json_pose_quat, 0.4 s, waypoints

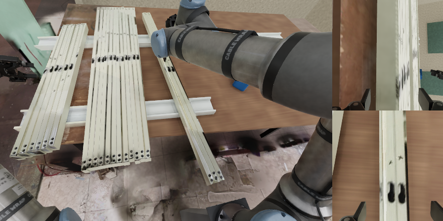R 726 -230 152, 25 2 -97, 7 -100 0, 87. L 782 433 82, 17 -93 -33, -3 -34 94, 71. Camera 130 -20 657, 50 -19 -84, -20 -97 10
{"right": {"position": [0.726, -0.230, 0.152], "rotation": [0.006, -0.991, -0.037, -0.129], "gripper": 0.087}, "left": {"position": [0.782, 0.433, 0.082], "rotation": [0.572, 0.816, 0.037, 0.076], "gripper": 0.071}}

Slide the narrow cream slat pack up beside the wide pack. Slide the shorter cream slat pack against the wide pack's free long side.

{"right": {"position": [0.745, -0.226, 0.066], "rotation": [0.006, -0.991, -0.038, -0.128]}, "left": {"position": [0.790, 0.373, 0.059], "rotation": [0.572, 0.816, 0.036, 0.077]}}
